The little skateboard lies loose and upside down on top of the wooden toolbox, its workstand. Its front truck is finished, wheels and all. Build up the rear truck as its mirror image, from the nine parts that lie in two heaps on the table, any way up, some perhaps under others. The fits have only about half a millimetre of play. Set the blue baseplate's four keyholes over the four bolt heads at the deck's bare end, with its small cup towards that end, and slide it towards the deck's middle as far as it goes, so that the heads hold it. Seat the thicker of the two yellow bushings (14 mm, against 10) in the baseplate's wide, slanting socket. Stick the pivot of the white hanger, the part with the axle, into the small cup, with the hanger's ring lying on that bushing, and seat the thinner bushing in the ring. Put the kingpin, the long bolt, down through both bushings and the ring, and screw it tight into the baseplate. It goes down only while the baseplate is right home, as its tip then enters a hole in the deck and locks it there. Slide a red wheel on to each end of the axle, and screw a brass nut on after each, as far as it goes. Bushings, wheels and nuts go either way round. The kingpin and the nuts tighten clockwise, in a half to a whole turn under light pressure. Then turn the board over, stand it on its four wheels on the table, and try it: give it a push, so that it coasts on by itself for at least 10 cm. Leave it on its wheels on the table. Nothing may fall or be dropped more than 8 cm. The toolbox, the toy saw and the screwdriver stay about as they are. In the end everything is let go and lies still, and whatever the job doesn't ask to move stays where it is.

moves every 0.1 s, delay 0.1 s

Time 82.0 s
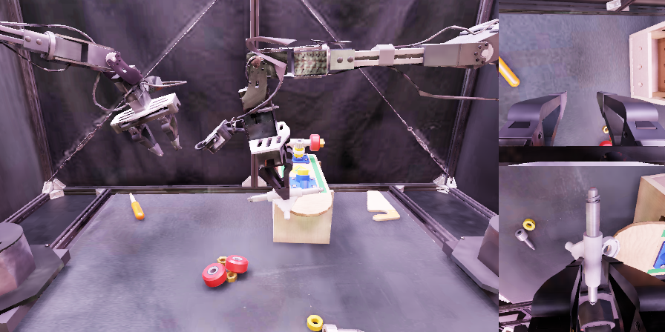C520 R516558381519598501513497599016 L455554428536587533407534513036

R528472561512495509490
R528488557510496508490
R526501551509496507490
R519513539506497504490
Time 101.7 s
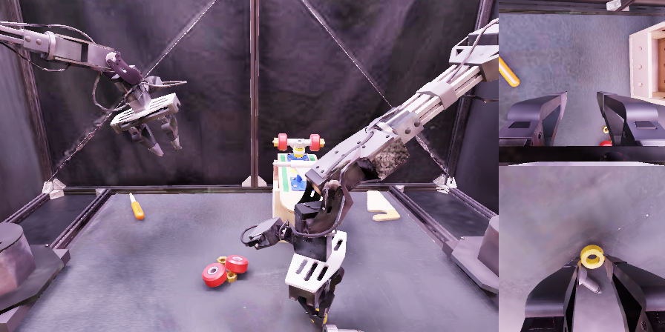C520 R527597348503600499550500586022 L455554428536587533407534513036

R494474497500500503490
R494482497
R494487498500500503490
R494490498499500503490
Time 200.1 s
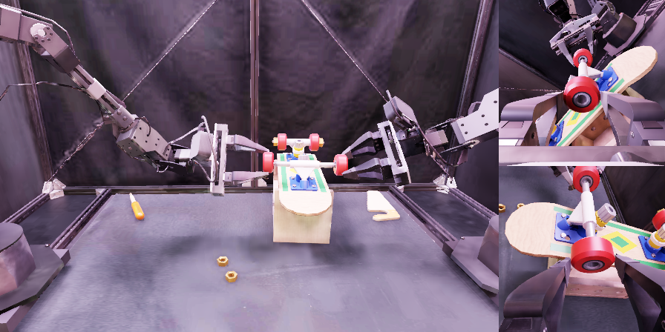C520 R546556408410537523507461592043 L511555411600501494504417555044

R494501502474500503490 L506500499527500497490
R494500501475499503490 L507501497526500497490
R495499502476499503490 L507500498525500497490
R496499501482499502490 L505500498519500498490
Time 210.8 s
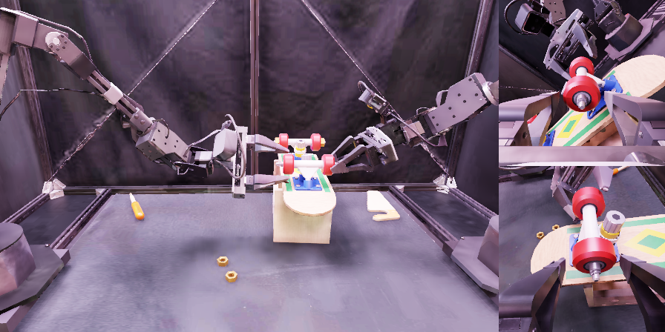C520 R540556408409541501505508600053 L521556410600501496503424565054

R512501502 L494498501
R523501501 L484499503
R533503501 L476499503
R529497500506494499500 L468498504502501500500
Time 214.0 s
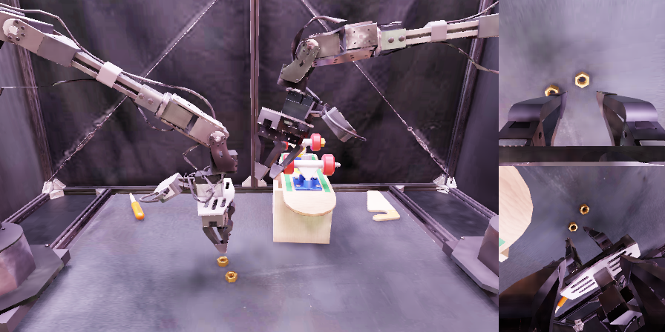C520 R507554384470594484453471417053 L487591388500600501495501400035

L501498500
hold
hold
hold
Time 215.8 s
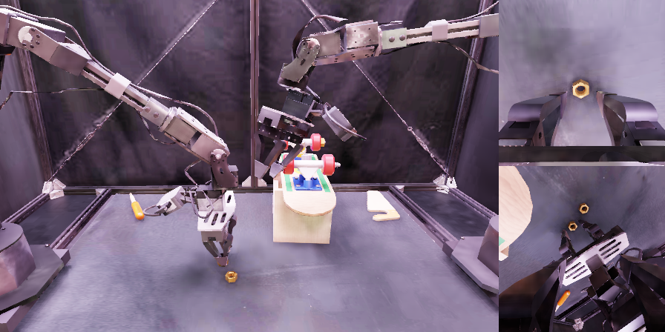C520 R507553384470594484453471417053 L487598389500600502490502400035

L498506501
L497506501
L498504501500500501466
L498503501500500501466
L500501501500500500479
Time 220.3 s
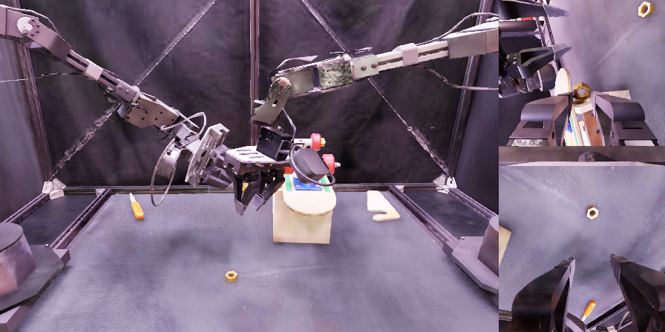C520 R498571379480598501430487430035 L498564403577543453539410482020

R483555491507508493500 L525482521454459482490
R486546493506506494500 L524487520458463484490
R492530496504503497500 L519496511470474490490
R495520498503501498500 L514501508480483494490
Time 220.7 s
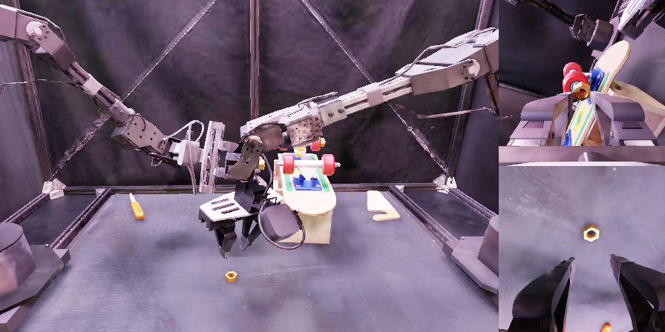C520 R493589377488599511421497438034 L507555409598504483511409540020

R497510497 L506506505489491498490
R499506498 L501510504494496501490
R500503497 L499511502497498502490
R500503496 L498510502497498502490
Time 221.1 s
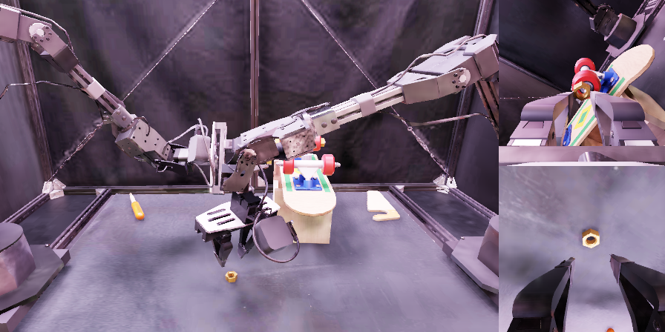C520 R492592377489599512420499439034 L510554410600498492502414550020

R501503497 L498509502497499501490
R500503496 L498510501497499501490
R500501497 L499507500
L499504501
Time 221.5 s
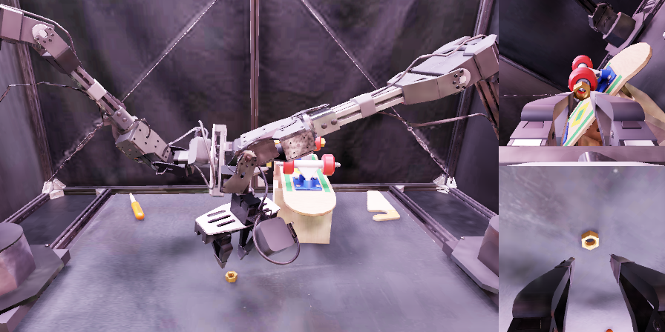C520 R492593376489599513421499439034 L510555410600499493503415552020

L499503500
hold
hold
hold
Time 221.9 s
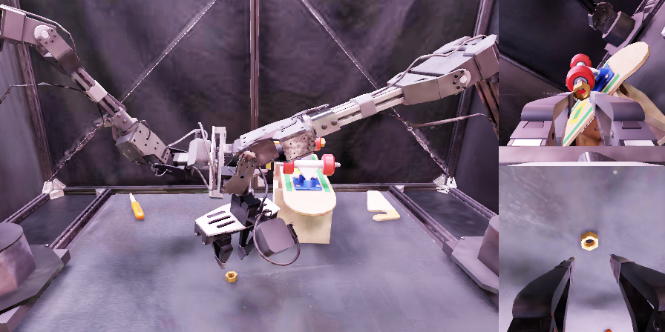C520 R492593376489599513421499439034 L510556410600499493503415553020

R501504500
R502507500500498499500
R501513502
R502518503
R502520503
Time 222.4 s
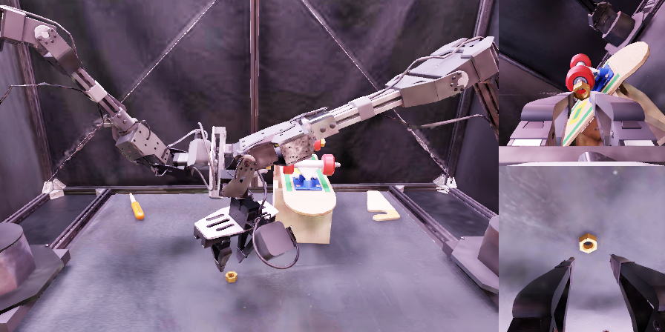C520 R491595376489599513422499438034 L510556410600499493503415553020

R503517505
R503514505
R504510505
R504506505
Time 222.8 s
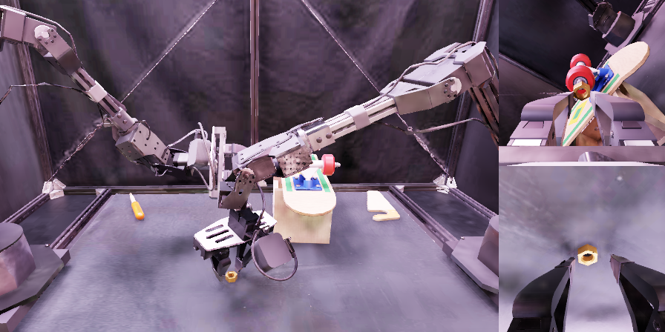C520 R490599376489599512422499437034 L510556410600499493503415553020

R504504504
R503503504
R503503504
R504503505
R503502503
R502501503500500499466
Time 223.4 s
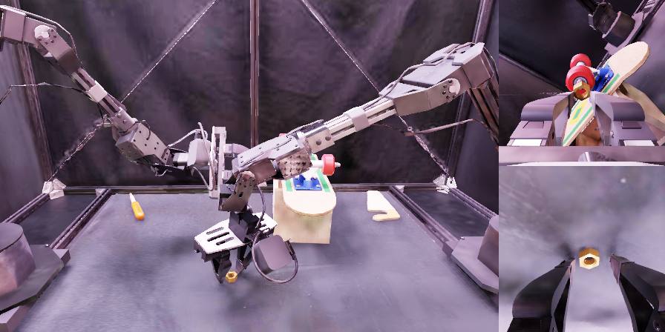C520 R491600376489599512422499437034 L510556410600499493503415553020

R501500502500500499466
R500500501500500500480
R501501501500500500482
R501501501500500499481
R500500501500500500482
R500499500
R500498501
R499490501
R499484500
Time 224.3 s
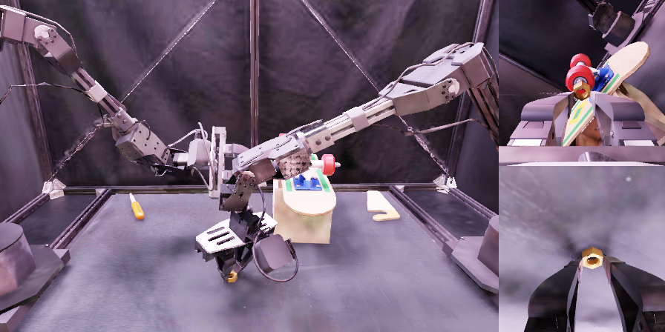C520 R491601377490599513423500437019 L510556410600499493503415553020

R498474500
R495463499
R493462499500500504490
R493468498500500504490
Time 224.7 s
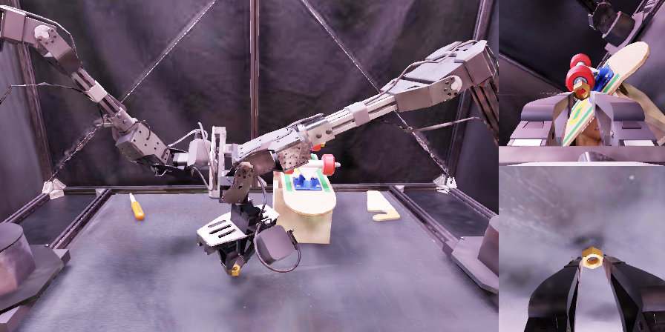C520 R493597377493599513423503437019 L510556410600499493503415553020

R493476498500499504490
R494482498500499504490
R493484498500500504490
R494486497500500503490
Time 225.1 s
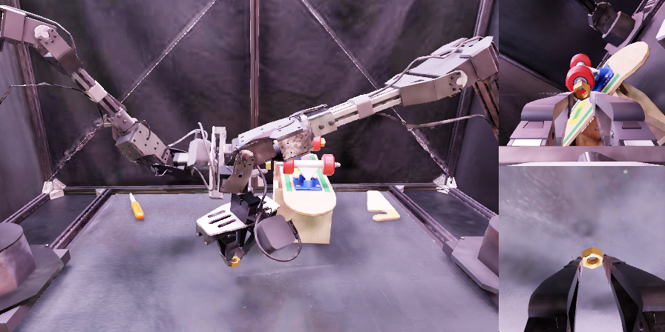C520 R493593377492599513423502437019 L510556410600499493503415553020

R494486498500500503490
R493487498500500504490
R495489498500500503490
R496492499
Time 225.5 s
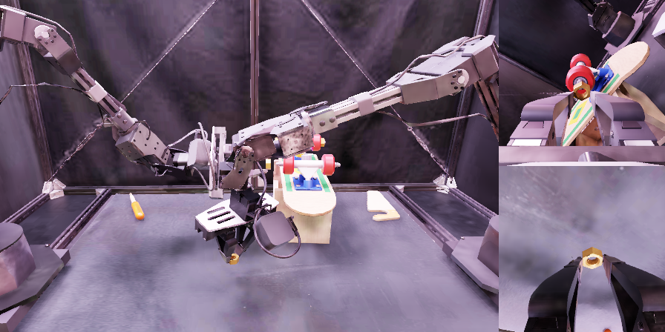C520 R492591377491599513423501437019 L510556410600499493503415553020

R498497499
R499498499
hold
hold
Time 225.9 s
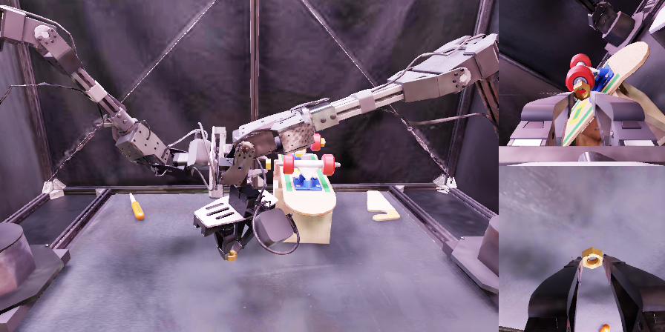C520 R491589377490599513422500437019 L510556410600499493503415553020

hold
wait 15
R503496497496503502490
R505490494493507504490
R515477491484517509490
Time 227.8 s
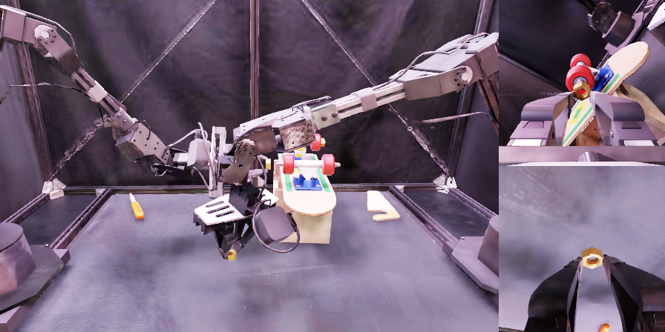C520 R491588376488599511421497438019 L510556410600499493503415553019

R525468491476526512490
R536459498470531516490
R545457507468534517490
R552458517467535517490
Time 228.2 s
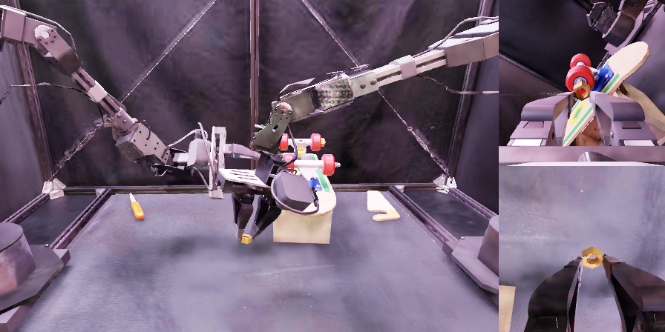C520 R498577371476597491412474461019 L510556410600499493503415553019

R556461522467535516490
R559466530467534515490
R560469534466534515490
R558476538466534515490
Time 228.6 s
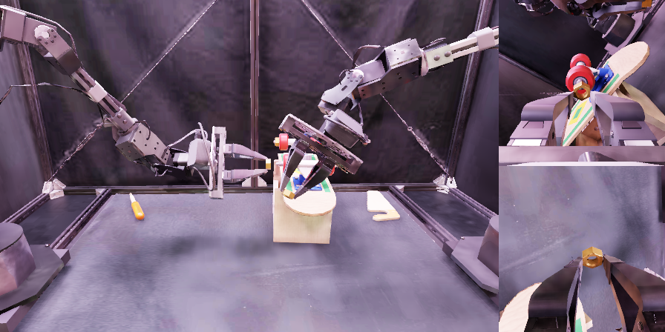C520 R519557379444577469417447517019 L510556410600499493503415553019

R556481539466534515490
R552490539466533515490
R549495540465533515490
R543506539463534517490
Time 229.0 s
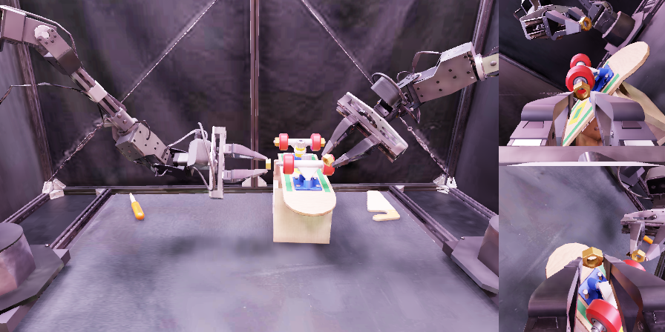C520 R538548393419552471444448564019 L510556410600499493503415553019

R539515538461536519490
R528525531461536518490
R517529526462534518490
R506528514471524512490
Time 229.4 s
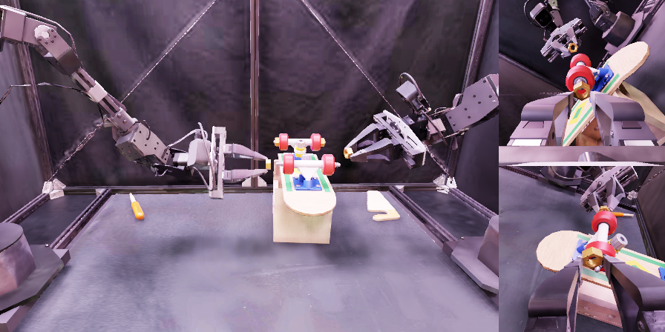C520 R549549405403523492486474595019 L510556410600499493503415553019

R502525508479517508490
R501518504487509503490
R500515500491504500490
R501512500494502499490
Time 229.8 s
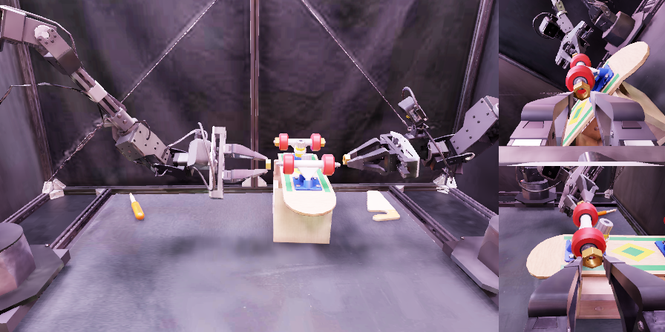C520 R549553409401513506505491600019 L510556410600499493503415553019

R502513499494501499490
R502513498494501498490
R502512498495501498490
R502509499496501499490
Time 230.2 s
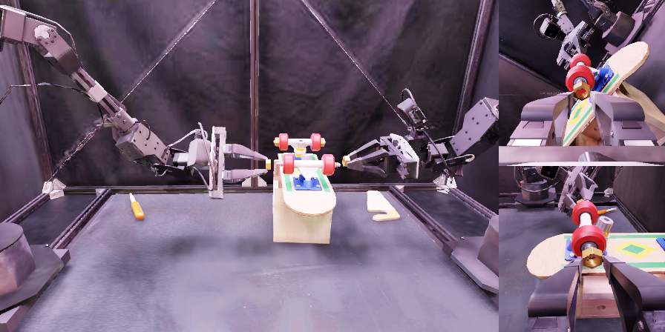C520 R549554409401513506506494600019 L510556410600499493503415553019

R501506500
R500504500
hold
hold
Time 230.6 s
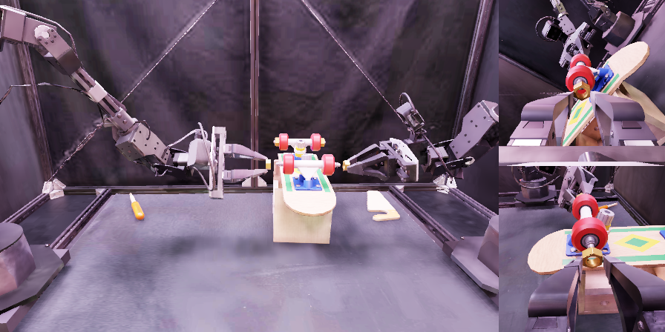C520 R549556408401514506506497600019 L510556410600499493503415553019

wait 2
R499500501 L502498501
R497499501 L504497501
R495499501 L506497501500500501490
R493500500 L509496500
R494499500 L509496498
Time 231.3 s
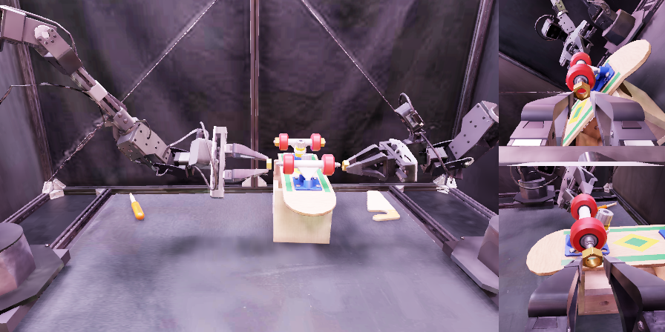C520 R549556409401514507507498600019 L511556411600500494503415553019

R495497501 L507498497
R497497501 L505499499
R497496502 L503499499
R497497502 L502499499
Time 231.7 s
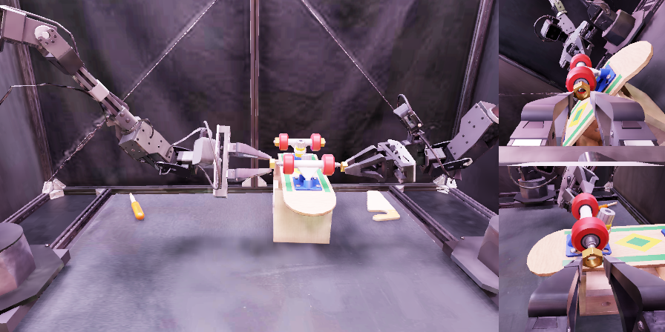C520 R548557408401514507507498600019 L512556411600500494504415552019

R497497501 L503498500
R498497501 L502499500
R499498501 L502499500
hold
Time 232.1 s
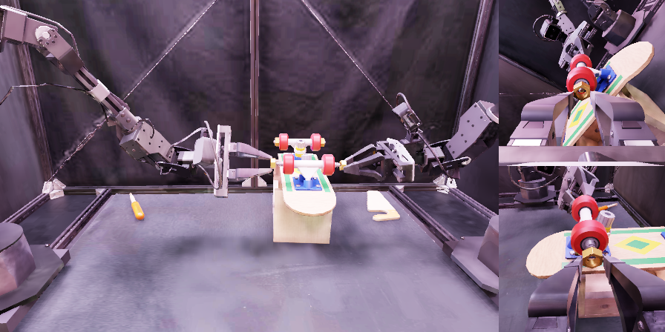C520 R547556409401514507506497600019 L512556411600500494504415553019

hold
hold
hold
R499499500500500499490 L501501499
R498499499500500498490 L502501499
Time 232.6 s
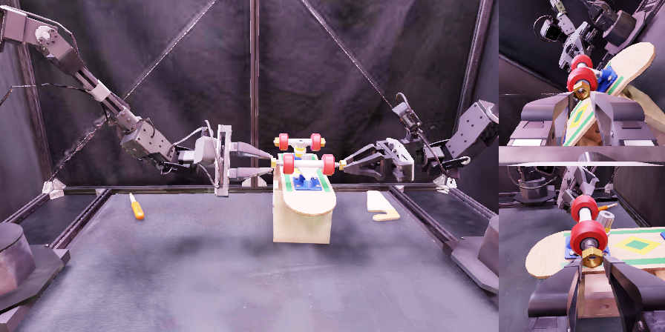C520 R547556409401514507506497600019 L513556411600500493503415553019

R498499499500500497490 L502501499
R497499500500500496490
R498499501
hold
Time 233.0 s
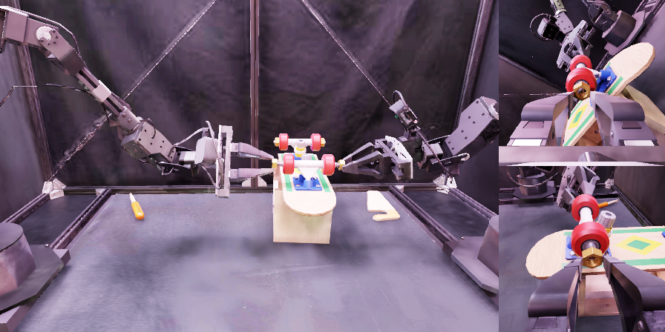C520 R546556408402518507506497600019 L513556410600500493504415553019

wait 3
L498500502
L496499502501499500490
L493500503
L491500503
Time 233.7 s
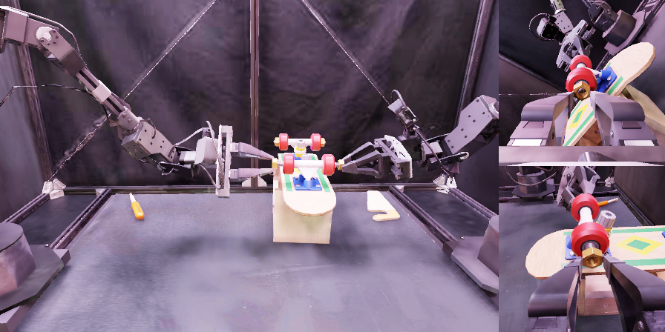C520 R546556409402519507506497600019 L513556410600500494503415553019

L492500502
L493499502
L496498501
L499498500
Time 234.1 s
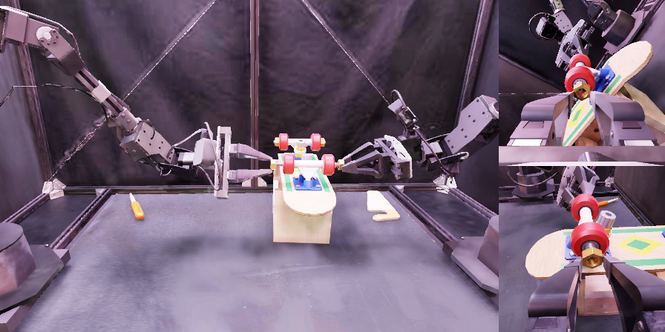C520 R546556409402519507506497600019 L512557410600500494504415553019

L501499500
L501499501
hold
hold
